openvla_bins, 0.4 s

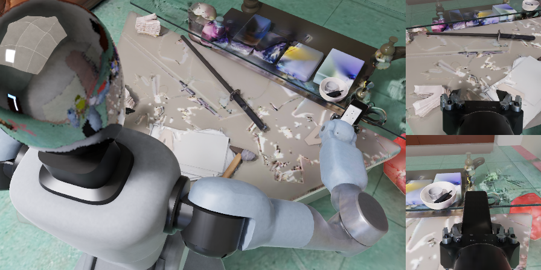R 542 -49 1285, 47 -16 87, 79 53 -33, 67. L -272 -113 1249, 53 5 85, 62 66 -42, 80. Camera 1163, 0 -54 -84

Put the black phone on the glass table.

172 93 169 127 136 138 62 128 128 128 128 128 128 197
